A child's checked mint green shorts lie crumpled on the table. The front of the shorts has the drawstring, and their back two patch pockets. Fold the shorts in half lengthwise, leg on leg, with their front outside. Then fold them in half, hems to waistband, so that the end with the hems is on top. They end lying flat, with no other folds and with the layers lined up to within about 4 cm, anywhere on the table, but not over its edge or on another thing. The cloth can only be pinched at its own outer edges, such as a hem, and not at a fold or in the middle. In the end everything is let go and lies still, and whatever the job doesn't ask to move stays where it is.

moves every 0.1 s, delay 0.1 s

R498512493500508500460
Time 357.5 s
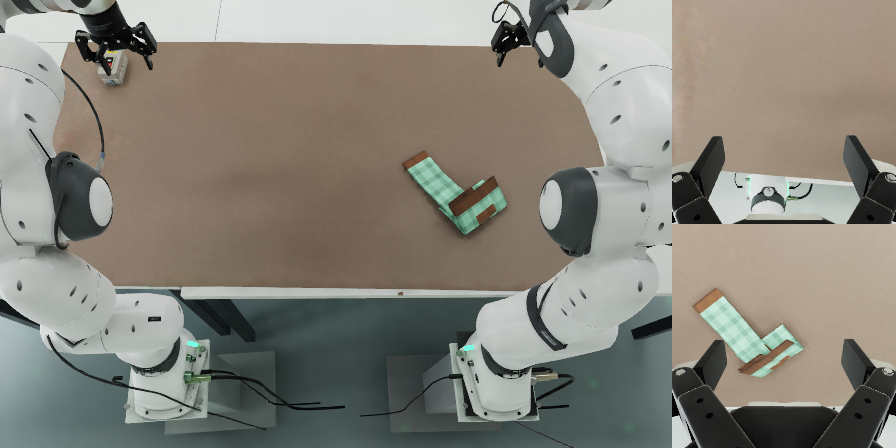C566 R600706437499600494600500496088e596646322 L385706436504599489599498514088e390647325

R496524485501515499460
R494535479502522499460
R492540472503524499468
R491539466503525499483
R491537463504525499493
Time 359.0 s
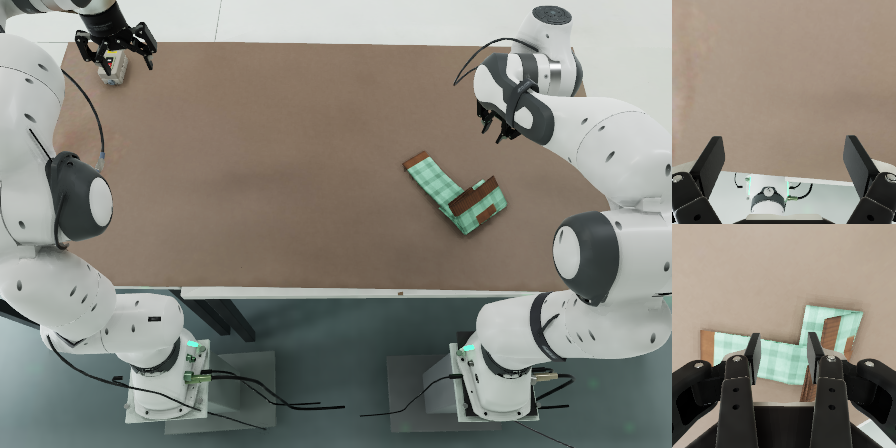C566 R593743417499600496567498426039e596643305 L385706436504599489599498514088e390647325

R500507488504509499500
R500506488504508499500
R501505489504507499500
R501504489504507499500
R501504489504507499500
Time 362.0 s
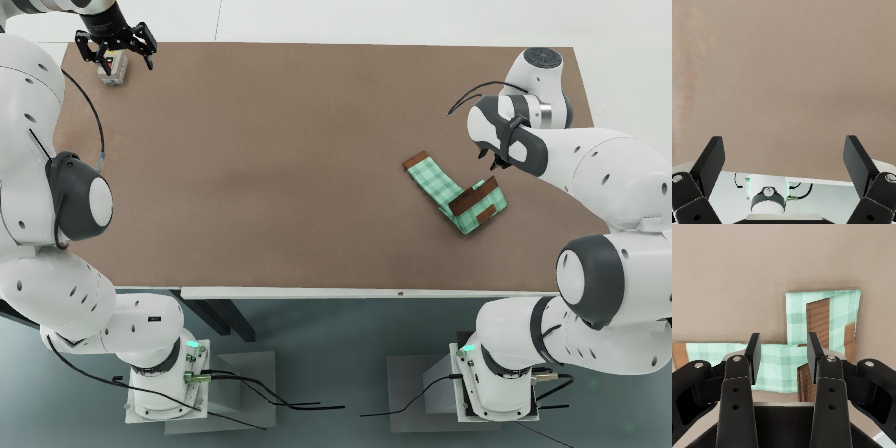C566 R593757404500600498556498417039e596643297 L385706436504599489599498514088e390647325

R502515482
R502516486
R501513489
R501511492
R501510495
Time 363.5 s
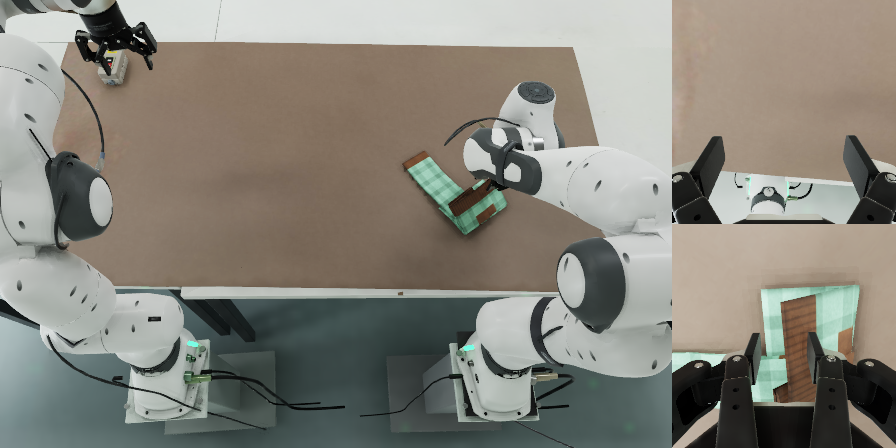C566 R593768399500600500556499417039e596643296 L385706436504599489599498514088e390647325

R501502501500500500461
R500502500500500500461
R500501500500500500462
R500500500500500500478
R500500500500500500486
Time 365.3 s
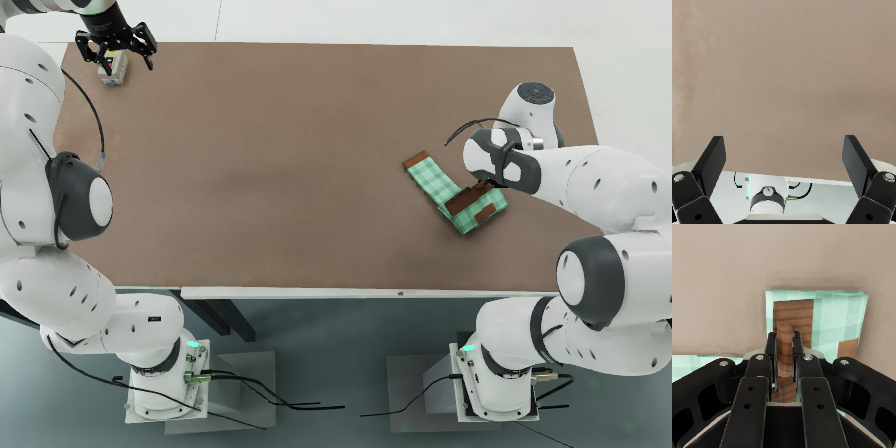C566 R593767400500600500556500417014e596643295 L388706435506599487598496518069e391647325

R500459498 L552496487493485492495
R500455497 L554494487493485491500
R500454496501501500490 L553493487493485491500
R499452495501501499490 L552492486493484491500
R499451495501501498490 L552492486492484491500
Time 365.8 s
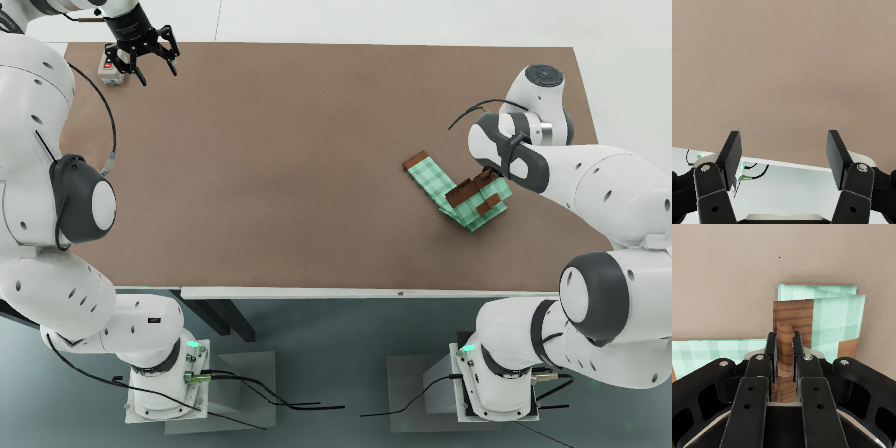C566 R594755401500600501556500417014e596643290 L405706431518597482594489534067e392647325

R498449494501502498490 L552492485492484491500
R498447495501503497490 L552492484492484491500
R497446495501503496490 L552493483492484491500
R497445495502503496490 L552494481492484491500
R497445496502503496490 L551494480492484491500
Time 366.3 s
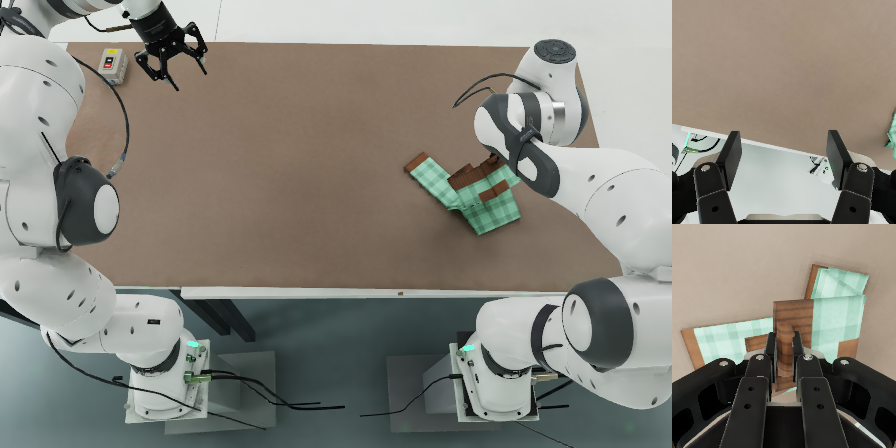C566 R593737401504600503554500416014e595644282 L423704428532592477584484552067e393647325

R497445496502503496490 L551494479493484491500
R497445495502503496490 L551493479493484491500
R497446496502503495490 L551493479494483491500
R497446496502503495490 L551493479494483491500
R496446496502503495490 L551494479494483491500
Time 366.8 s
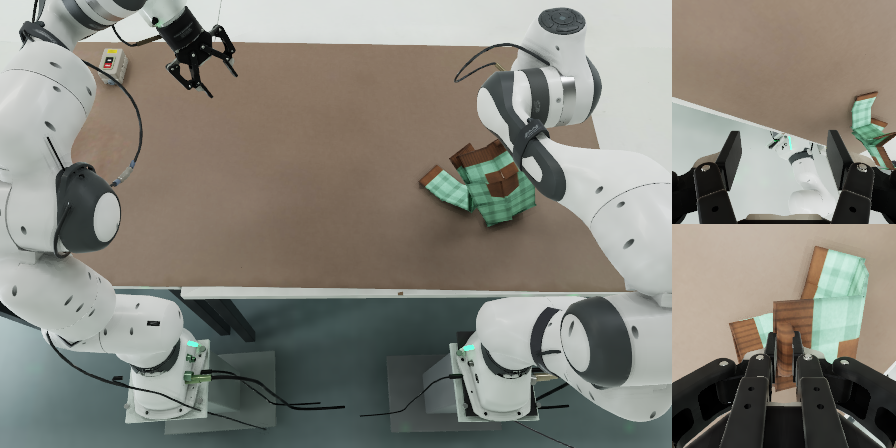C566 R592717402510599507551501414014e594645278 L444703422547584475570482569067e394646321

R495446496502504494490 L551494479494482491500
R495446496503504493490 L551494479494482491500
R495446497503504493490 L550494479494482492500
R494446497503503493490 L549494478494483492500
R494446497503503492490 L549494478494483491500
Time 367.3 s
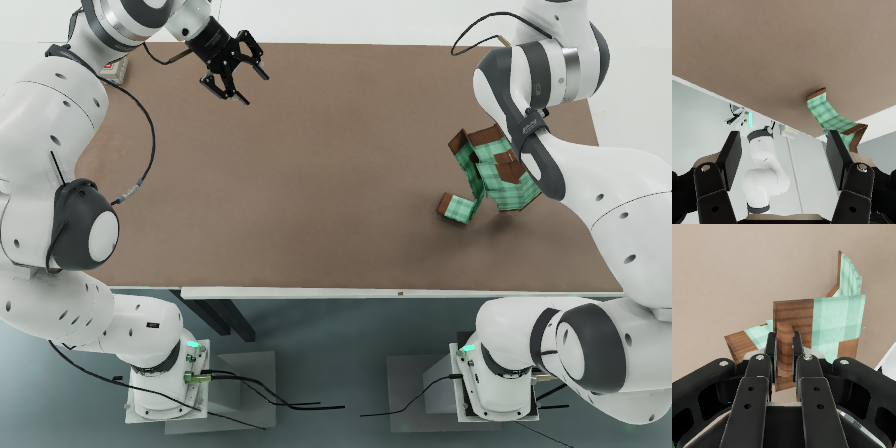C566 R591700403519598511548500412014e592645277 L461701418559578477555482581067e395645316

R494447497503504492490 L549494479493482491500
R493448499504504491490 L548494479493482491500
R493448500504504490490 L547494479493482491500
R492449502504504489490 L547494479493482491500
R491454503504505488490 L547494479493482492500
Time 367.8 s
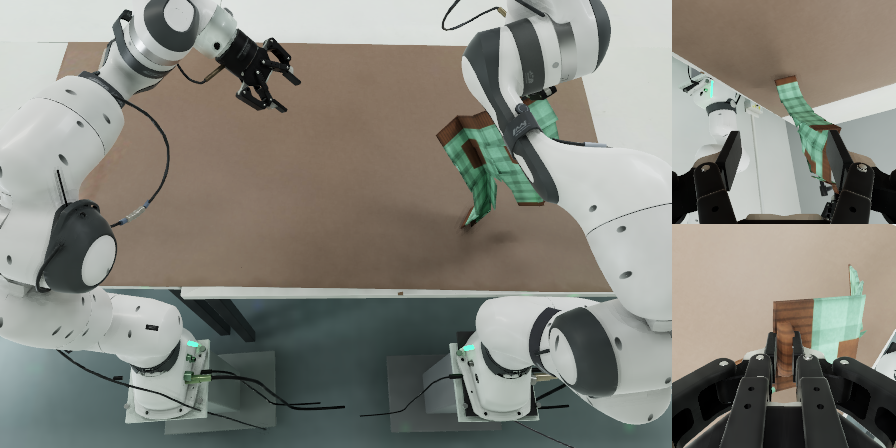C566 R589681403532593517545501410014e590645278 L479700413571569483537485592067e396644310

R490459505505505487490 L546494480493482492500
R490463507505505487490 L546493480493482492500
R491467507505505486490 L545493480493482491500
R491469506504505486490 L544493480493482491500
R492472505504505487490 L540494481493483492500
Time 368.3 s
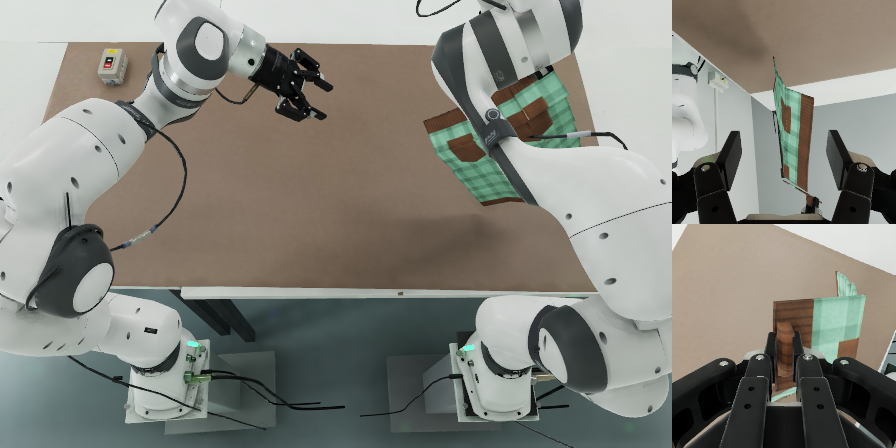C566 R587667404550583523540501408014e587645280 L498699408580560492517490598067e398644305

R493480504503504491490 L528494484495487494500
R495487502501503496490 L523494486495489495500
R498493501 L519493488496489495500
R500495500 L518493489496490495500
R500496499 L516494488496491496500
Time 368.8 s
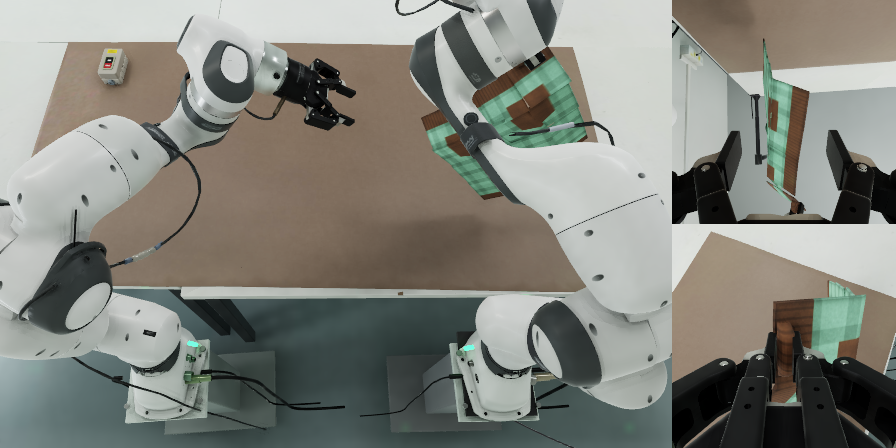C566 R585663406557578524538501407014e585645283 L510698404584554499504496600067e399644302

R499497499 L513494488497492496500
R499497499 L510494490497493497500
R498498500 L508494491498493497500
R498499500 L507494491498493497500
L507494491498493497500
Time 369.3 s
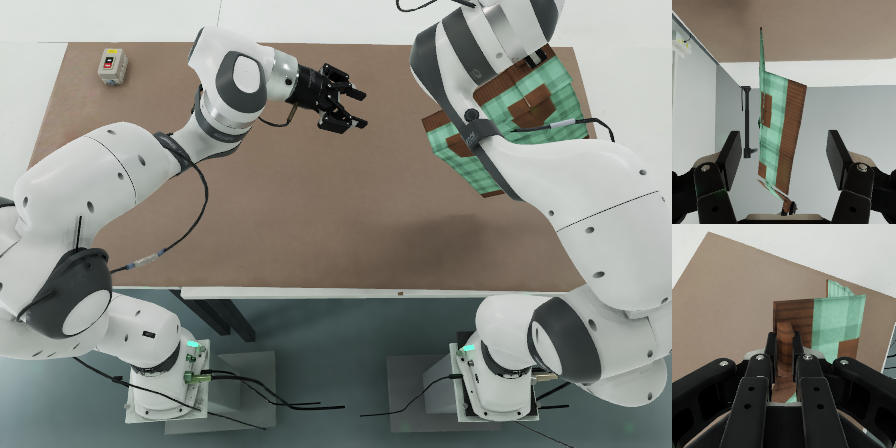C566 R585662405557579523537500407014e585645284 L514698403585552502500498600067e399644302

L507495490498494497500
L504495491498495498500
L501495491498496498500
L499494493499496498500
L499494493499496499500
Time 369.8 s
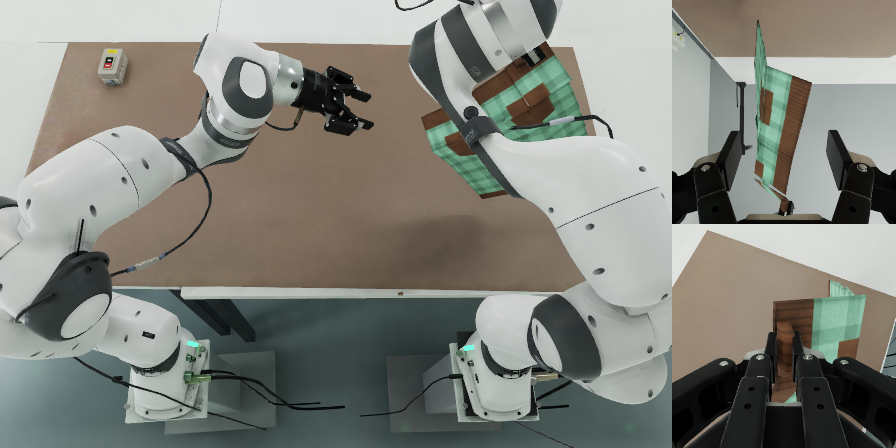C566 R585662406557579522537500407014e585644284 L517698403586551503497499600067e399644301

L498495493499496499500
L499495493499497499500
L498495493
L498497494
L498498497
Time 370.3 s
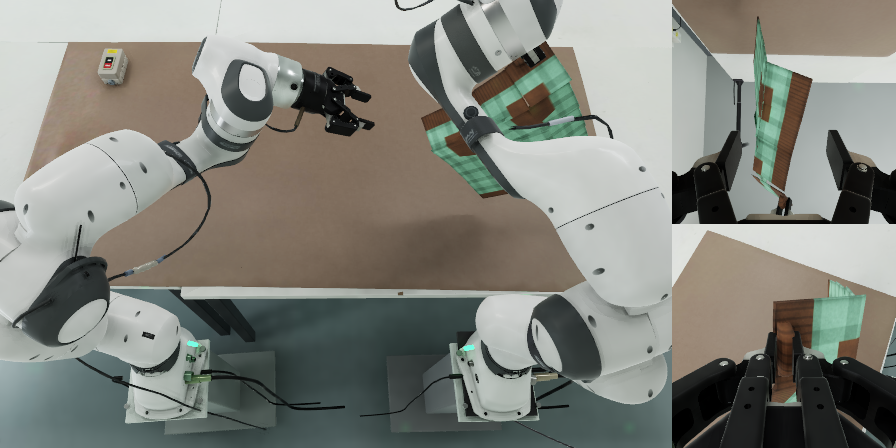C566 R585662406557579522537500407014e585644284 L516697401586550505495500600067e399644300

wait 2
L501501502
L502501502
L502501502
L502501502
L502501502
L502501502
L502501502
L502501502
R501500499506497502490 L502501502
R501500499513494504490 L502501502
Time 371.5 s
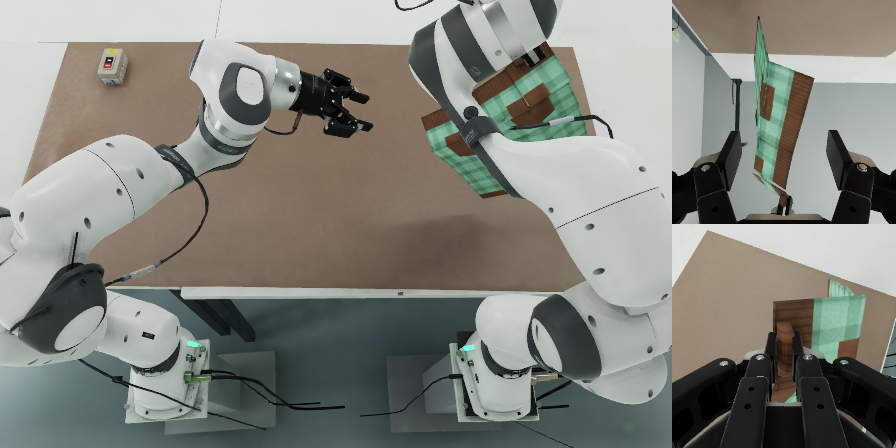C566 R585662406557579523537500407014e586645282 L516696400586550505494500600067e398644298

R501501499518490506490 L502501502
R502504494521489507490 L502500502
R501507490521488509490 L502499501
R499510488521488510490 L501498501
R498511489521487511490 L501498501
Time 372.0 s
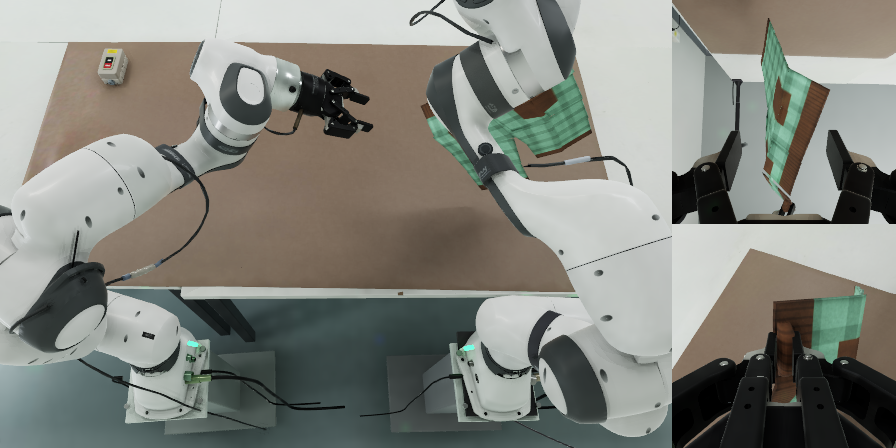C566 R586659407551571548547524415014e588649267 L516697400586550505494500600067e398644298

R497512491521487512490 L501498501
R496512492521487512490 L501499501
R496511492521487512490
R495509492515490510490
R496507492509493507490
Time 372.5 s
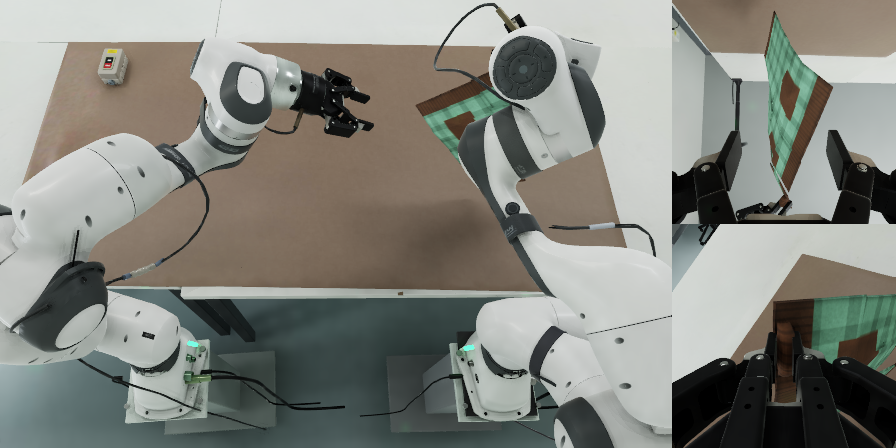C566 R586661406536559572555548432014e592658251 L516697401586550505494500600067e399644299

R495505494504496505490
R494502498502497505490
R494501500501497505490
R494501501501497505490
R495501500501498504490
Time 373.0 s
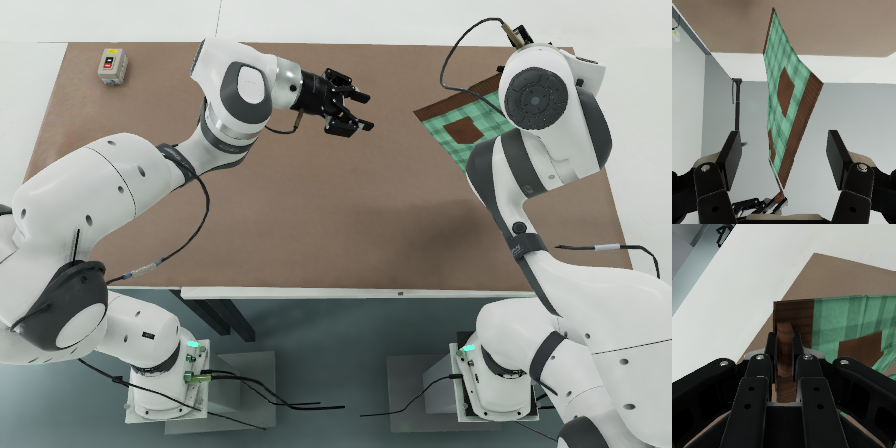C566 R586662405534558574556551435014e594661247 L516697401586550505494500600067e399644299

R496502500500498503490
R497501499
hold
hold
hold
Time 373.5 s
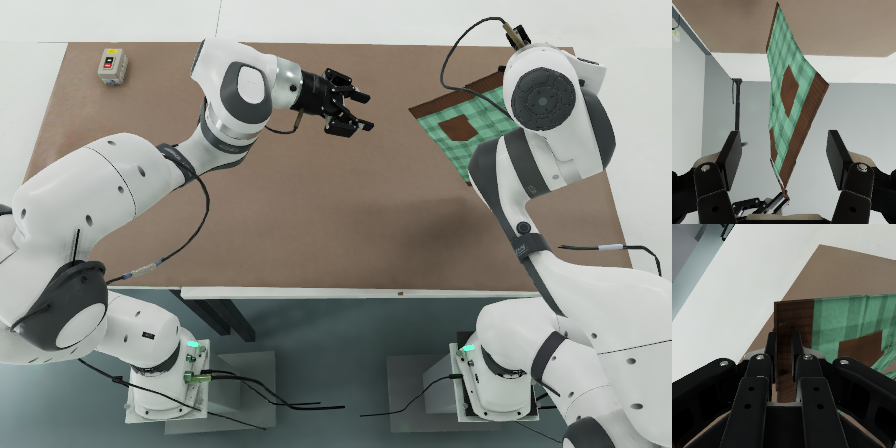C566 R585662405531559575555553435014e595661247 L516697401586550505494500600067e399644299

hold
hold
hold
hold
hold
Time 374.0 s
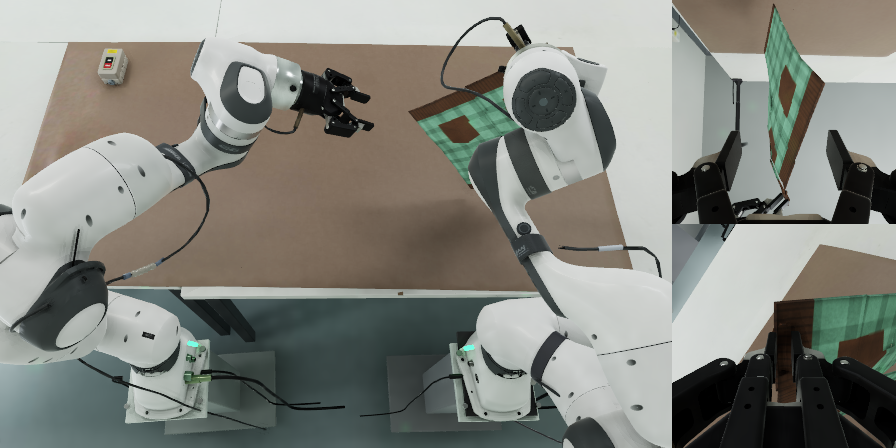C566 R585662405531559575555553435014e595661246 L516697401586550505494500600067e399644299

hold
hold
hold
hold
hold
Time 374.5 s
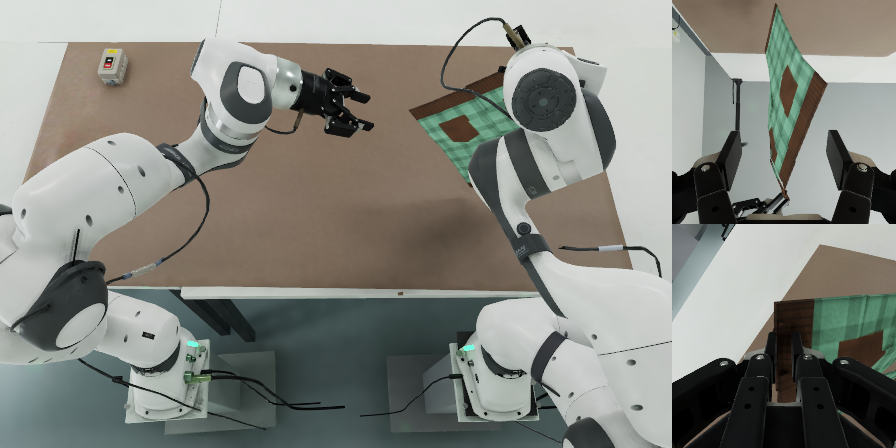C566 R585662405531559575556553436014e595661246 L516697401586550505494500600067e399644299

hold
hold
hold
hold
hold
hold
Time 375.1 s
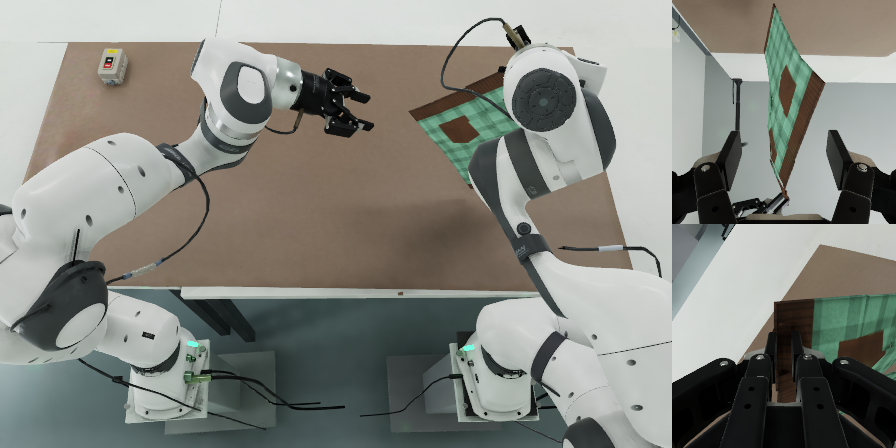C566 R585662405531559575556553436014e595661246 L516697401586550505494500600067e399644299

hold
hold
hold
hold
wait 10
L510506508500505500486
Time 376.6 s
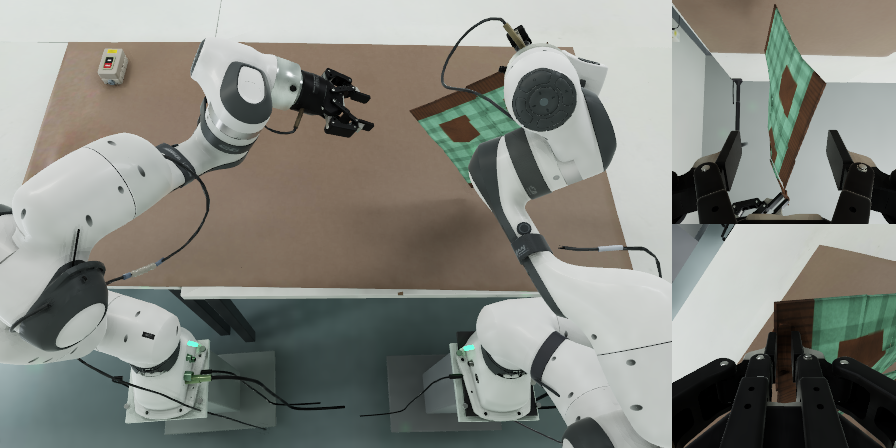C566 R585662405531559575555553435014e595661246 L516697401586550505495500600066e399644301

L521513516500511500486
L525515520500513500488
L532519528499515500500
L535522533499517501500
L532521531500516502500
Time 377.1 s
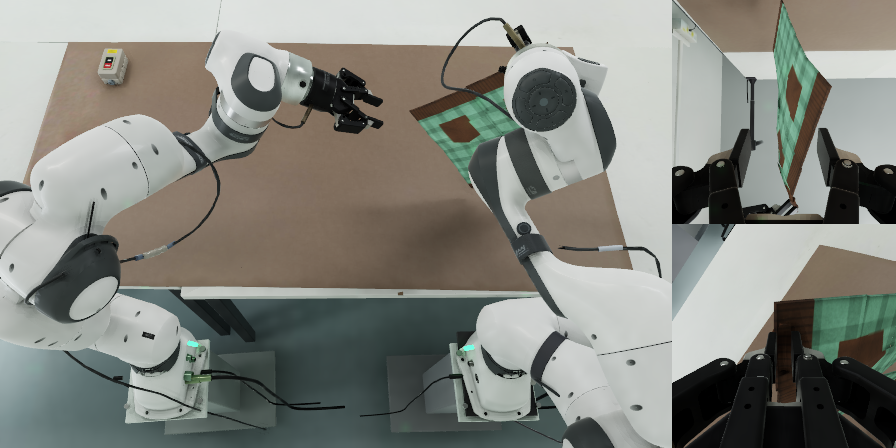C566 R585662405531559575556552435014e595661246 L524701404587548493508500600053e403645312

L535522530500516502500
L536523527501515502500
L532519521501513503500
L531518515501510503500
L528516509501508503500
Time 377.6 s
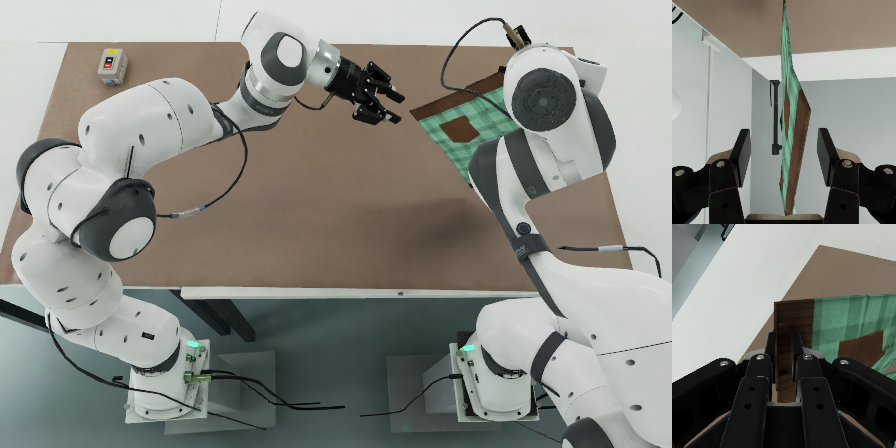C566 R585662405532559575555552435014e595661246 L536709412585548479523500597053e409651331

L524514505501506503500
L516510504501505503500
L513509503501503503500
L510509503502502503500
L509509503502502503500
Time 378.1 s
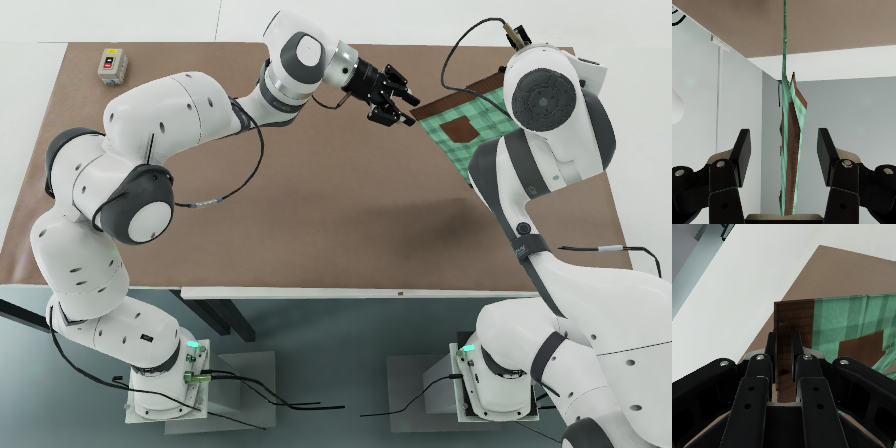C566 R585662405532559575555552435014e595661246 L543712412585547475528501596053e413655338

L509510503502502504500
L510510504502501504500
L510510505502501504500
L510510505502500504500
L508509506502500504500
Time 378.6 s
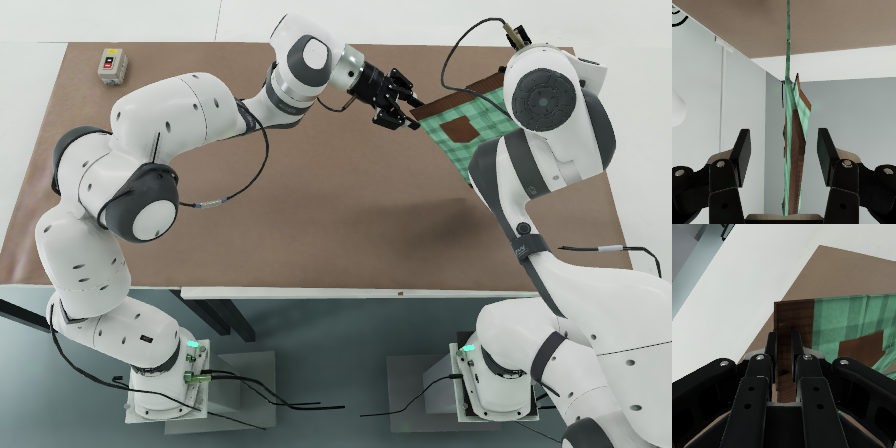C566 R585662405532559575555552435014e595661246 L546714410584547474529501596053e414656339

L506507506502500504500
L503506506502500503500
L502505507502500503500
L502505507502500503500
L502505507502500503460
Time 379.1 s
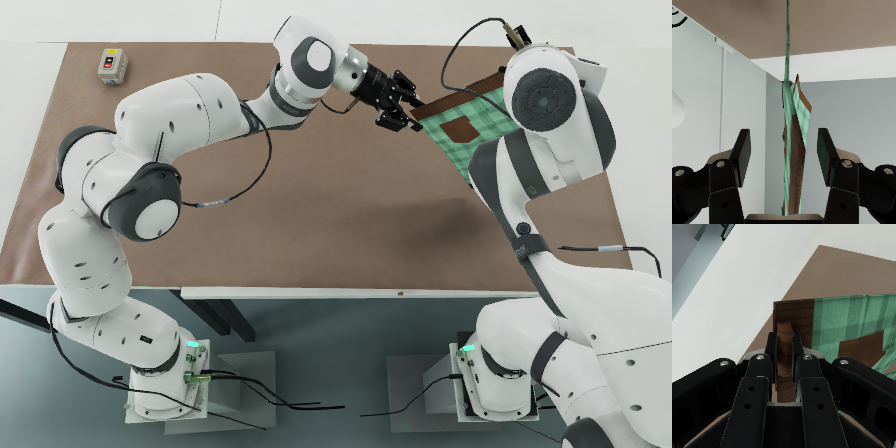C566 R585662405532559575555552435014e595661246 L547714410584547474530500596053e415657340

L502504506501500503460
L501503504500499503460
L501501502499499502464
L500500500499499501478
L499499499499500501488
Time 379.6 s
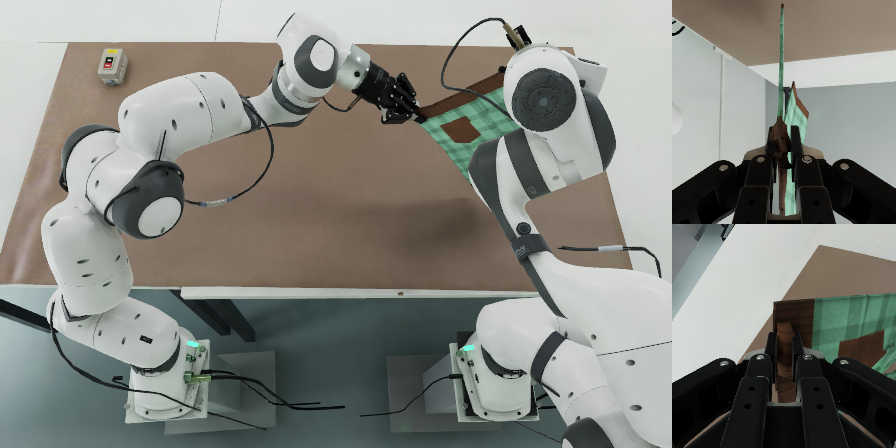C566 R585662405532559575555552435014e595661246 L547716412583550475530500596012e416658341

L499500499500500501488
L499500499500500500488
hold
hold
hold
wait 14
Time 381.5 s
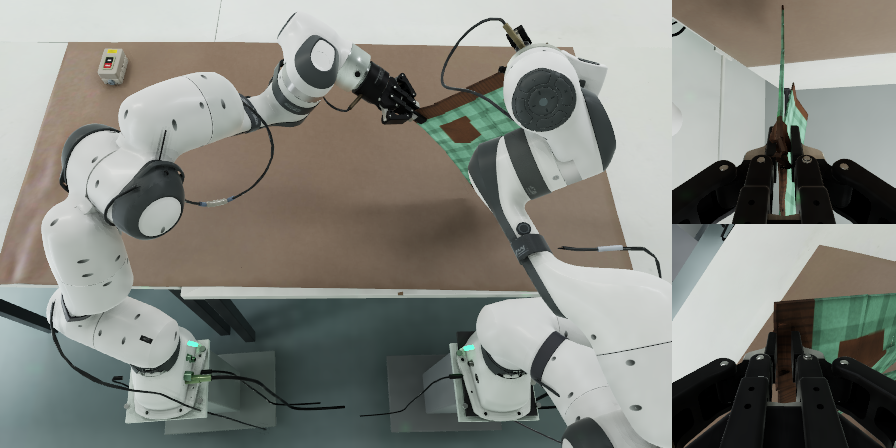C566 R585662405532559575555552435014e595661246 L547716412583550474529500596012e416658341

R498502498499501502490 L494498497500500502490
R496503496498501503490 L488498494499499504490
R489506491497502505490 L475497487498499508490
R482507488496503506490 L462495480497498512490
R482506489497503506490 L460495481497498512490
R481507485497503506490 L453495477498498514490
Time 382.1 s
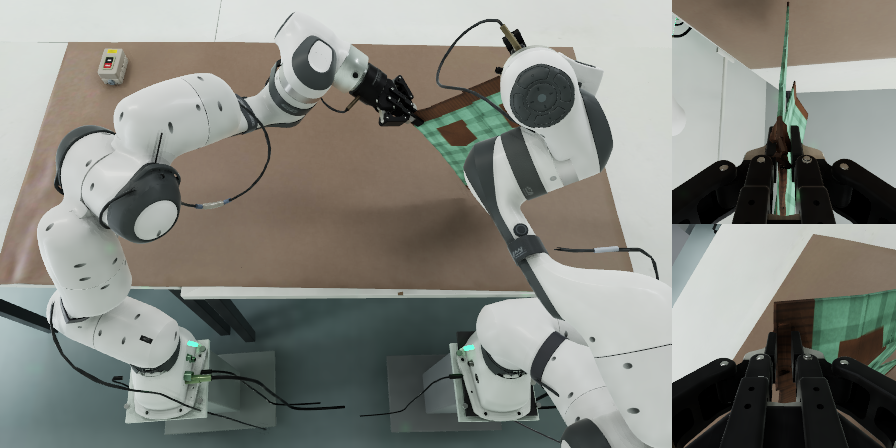C566 R581664402530563571552552432014e595661246 L543715409581553474529503596012e414655337

R480508482497503507490 L450497473498498515490
R482508481497503507490 L453499473498498515490
R482505478497503507490 L454496470498498515490
R481502475497503508490 L454493467498498515490
R481500474497503508490 L454491467498498515490
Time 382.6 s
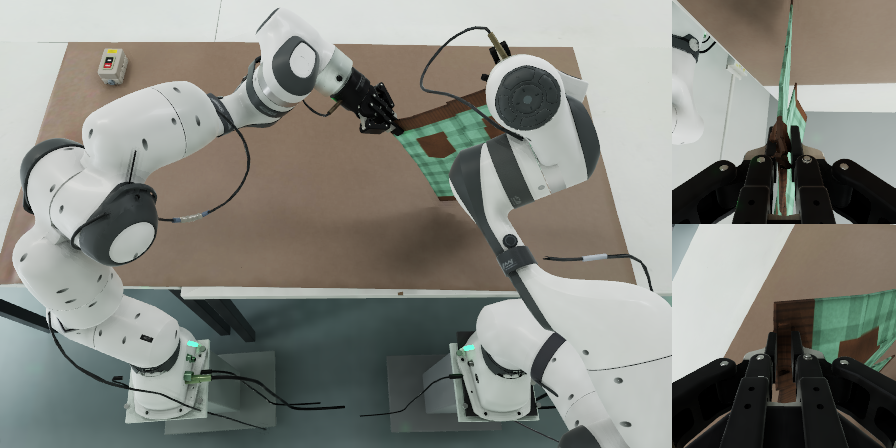C566 R575667395528569567546552428014e594663244 L531713400574562474527509596012e408649326

R481499472497503508490 L453489465498497515490
R481500470497503507490 L453488464498497515490
R482500469497503507490 L453488462498497515490
R487500478498502506490 L462492472499497512490
R488500477498502506490 L462493472499497512490
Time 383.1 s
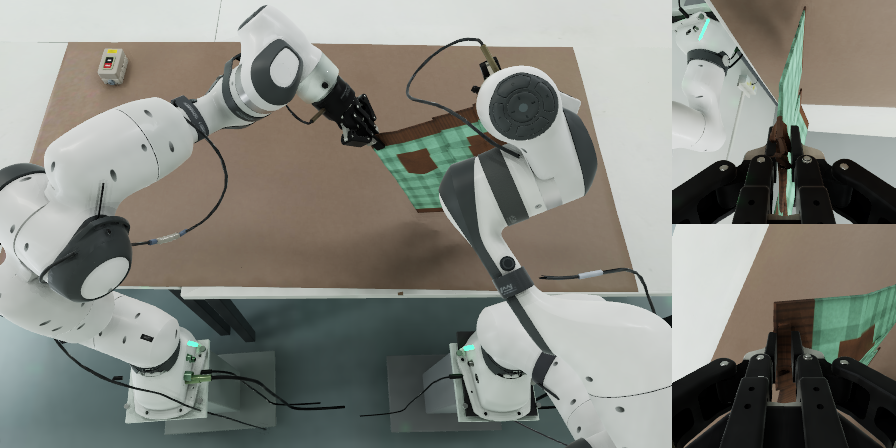C566 R568667384525574563540551424014e595665241 L520707387566570473524514596012e403645312

R487501475498502506490 L461494470499497512490
R485502470497503507490 L459492465498497513490
R487501475498503506490 L464493472499497512490
R487501474498503506490 L462491470500497512490
R487502472498503506490 L461491468500496513490
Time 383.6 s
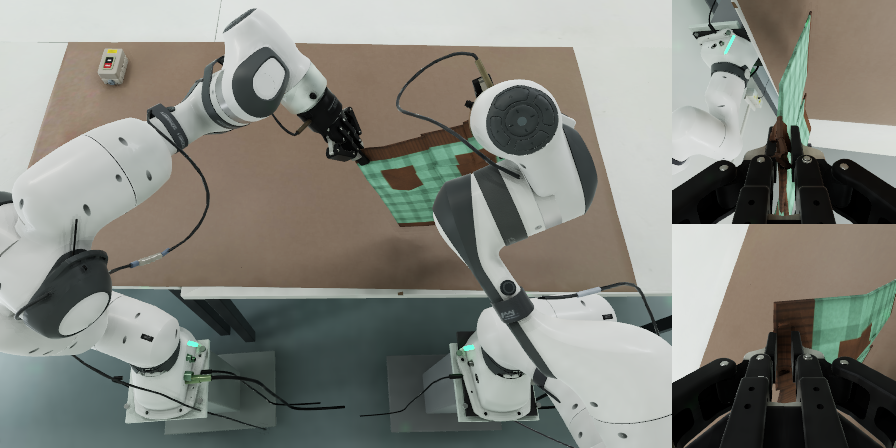C566 R563668374522578559535550421014e597669238 L511704375559575471522519596012e398644299

R486503469498503507490 L458491464499496513490
R489502474498503506490 L463493471500496512490
R488502473498503506490 L462493470500496512490
R487504471498503507490 L461493468500496512490
R485505468498504507490 L459492465499496513490
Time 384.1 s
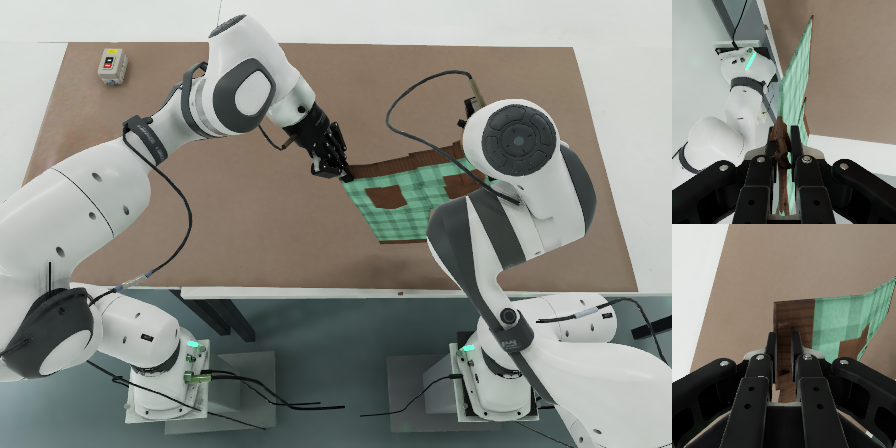C566 R557669364518581555531548418014e598672236 L503701364553580470519523595012e395644289

R489503475499503506490 L464493473500496511490
R489503474499503506490 L463493471500496512490
R488504472498504507490 L461493469500496513490
R486506468497504507490 L458492465500496514490
R490503476498503506490 L465494475501496511490
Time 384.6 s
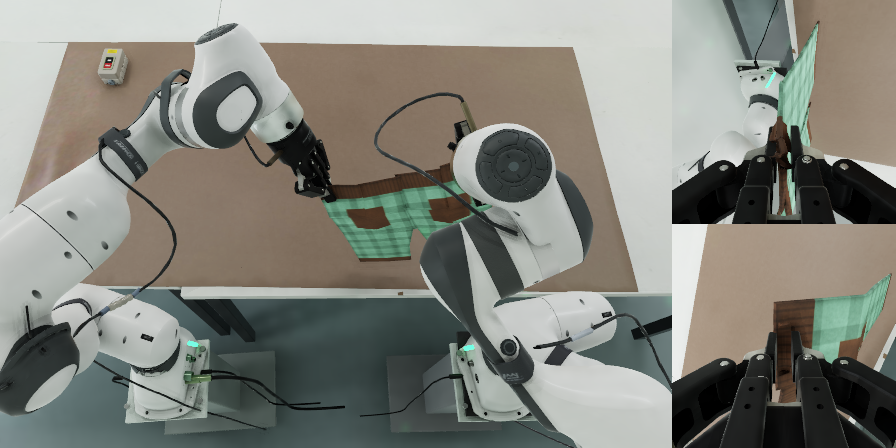C566 R551672353515585551526547416014e599675233 L494699352544584468516528595012e391647279

R489504476498503506490 L464493474501495511490
R487506474498504507490 L461494471501495512490
R485507472497504507490 L459494468500495513490
R482508470497505507490 L456493466501495514490
R481509469497505508490 L455493465501495514490
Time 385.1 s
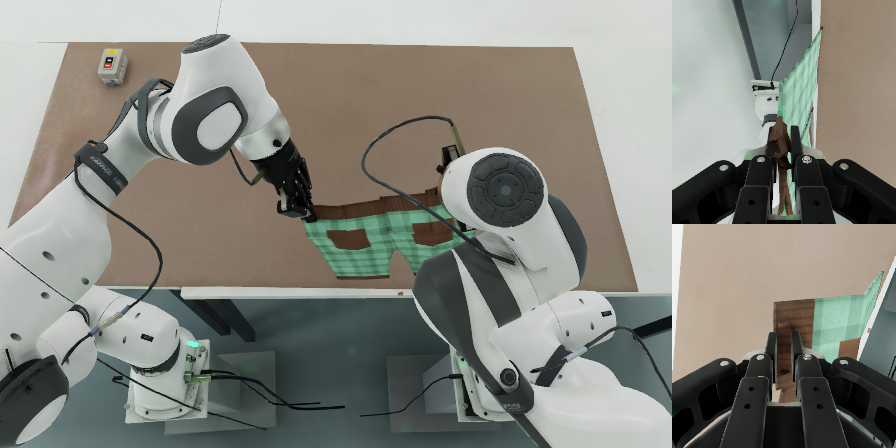C566 R544675343511588547522544413014e599678231 L484696340535588467511531594012e388650270

R483508473498505508490 L458494470501495513490
R482511475497505508490 L456495471501495514490
R480513475497505509490 L453497471500495515490
R484511481497505507490 L459498477501495513490
R485514485498505507490 L462501482501495512490
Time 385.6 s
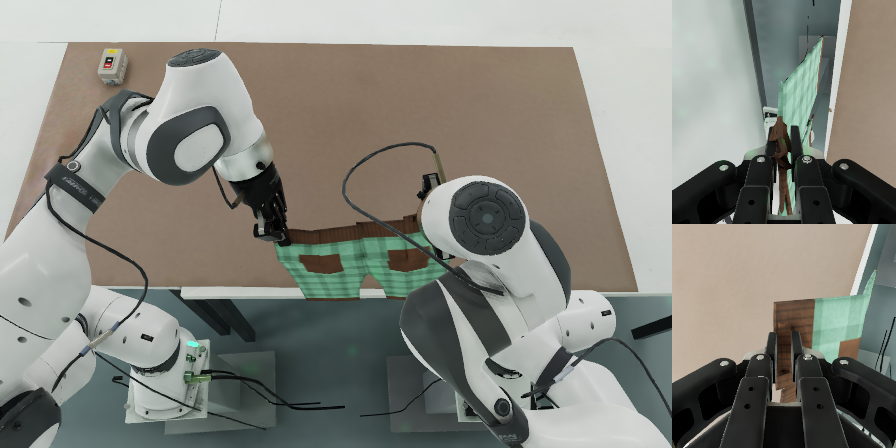C566 R535681333505591542515541410014e599680229 L473695328523591466505534594012e385654262

R487516488498505507490 L464504486501495511490
R488518490498504507490 L465505487501495511490
R492517493498504506490 L467505489501495510490
R497513496500504505490 L473503493502496508490
R499511498500503505490 L476503495502496507490
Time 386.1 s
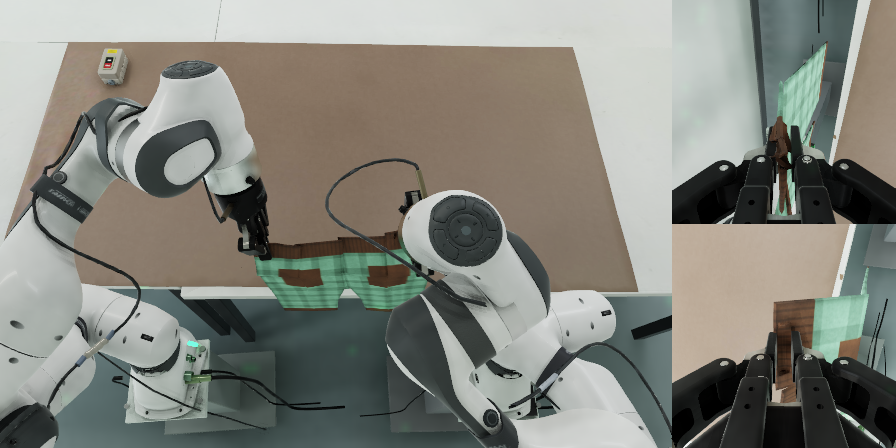C566 R529686329502593538511537408014e599681228 L466696324516592465501536593012e383656258

R500510500501503505490 L479504496502496507490
R500510500501503505490 L480504497502496507490
R500510501502503505490 L480505497502497507490
R500510502502503505490 L481505497502497507490
R500510502502503505490 L481505497503497507490
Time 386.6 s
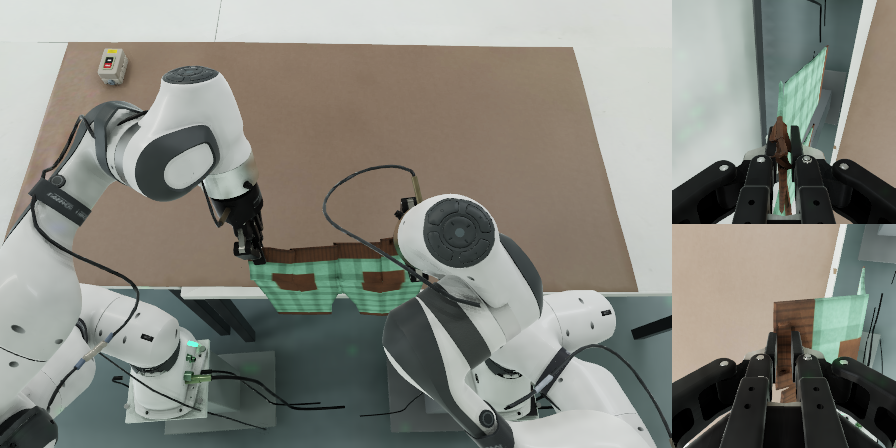C566 R527690328501593536509535407014e599682228 L463698323513592463499537593012e383657257

R500509502502503505490 L482504497503497506490
R501506503503502504490 L484502497503497506490
R502503503503502504490 L485501497504497505490
R503501503503502504490 L485500498504497505490
R503500503503502504490 L486499498504497505490
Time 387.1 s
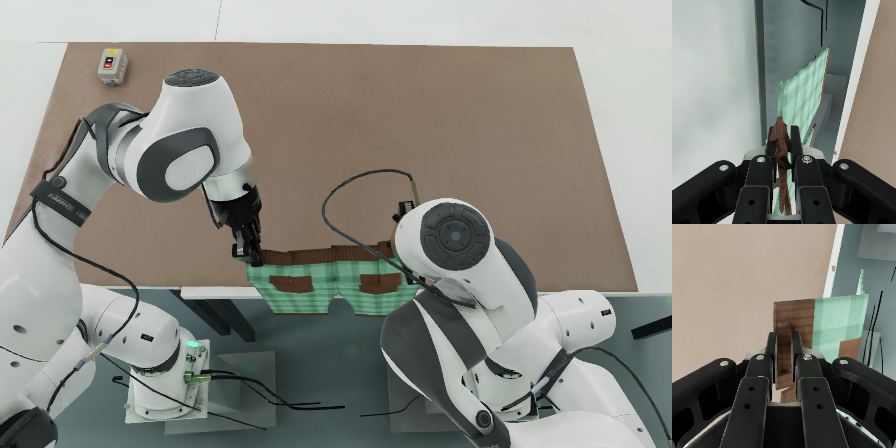C566 R527692328500594535509535407014e600684227 L462700322512592463498537593012e383657257

R503500503503502504490 L486499498504497505490
R502500503503502504490 L489499498503498504490
R503500502502502503490 L492499498502499502490
R504500501 L496500499
R504499501 L498500500
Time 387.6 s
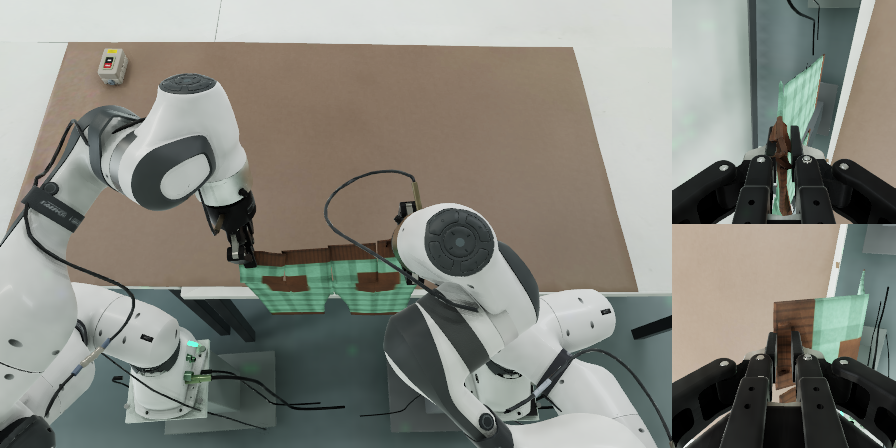C566 R527692328498593537506537407014e601685227 L459699322509594467495533594012e382659255

R502499502
R501499502
R500499502
hold
hold
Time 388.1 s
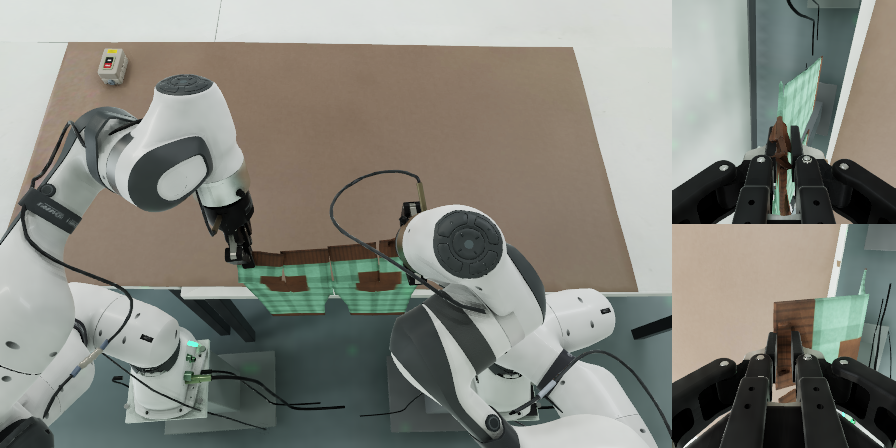C566 R527692328497593538506538408014e602685226 L458699322510594467495534594012e381659255

hold
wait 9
R499506513 L500507514
R497514526 L499514527
R497520535 L498520537
R498526542 L498524544
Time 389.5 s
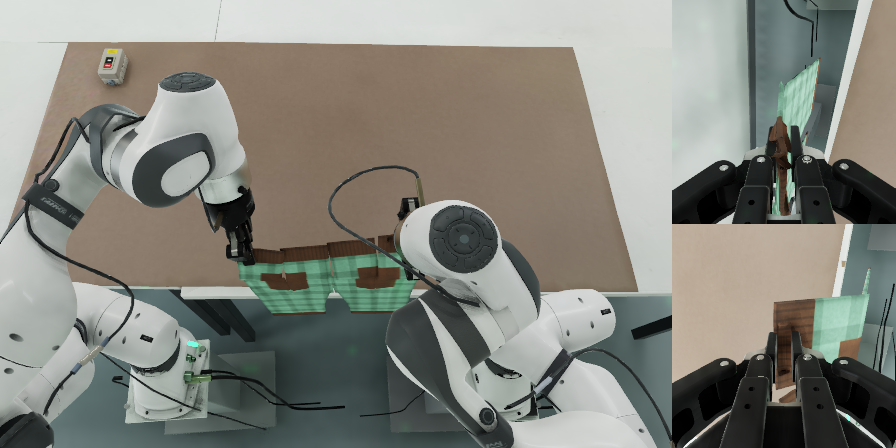C566 R527695335498592538504538408014e599683228 L458703327509594467494534594012e383656259

R498528544 L497526547
R498528541 L496525546
R497527540 L496524546
R496527539 L495523546
R495526537499497501490 L495522545
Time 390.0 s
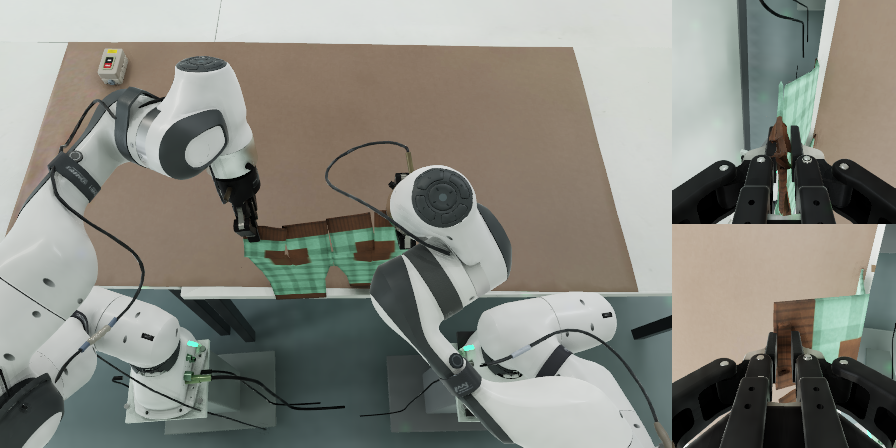C566 R527703350500592539504538408014e593677231 L458711341509593465494535593012e387651267

R495526538499497501490 L494522546
R494527539498497502490 L494521547
R494525537498498502490 L494519545
R493526538498498502490 L494518546
R493526539497498502490 L494517548500501499490
